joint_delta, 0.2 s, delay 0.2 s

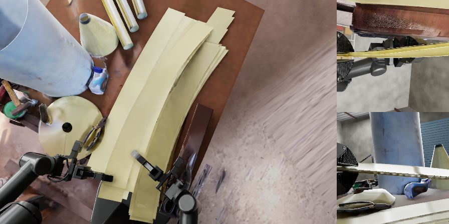R joints -7 -16 32 -76 -85 52 25, 285 124 173, 12 99 -6, -9 -5 -100, 8. L joints 42 31 11 -102 70 59 -58, 140 148 200, 36 -93 -1, 9 2 100, 8. Camera 404 17 1223, 12 8 -99, 56 -83 0

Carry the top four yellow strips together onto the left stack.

R363572544657531541559492 L484481533523534505528492
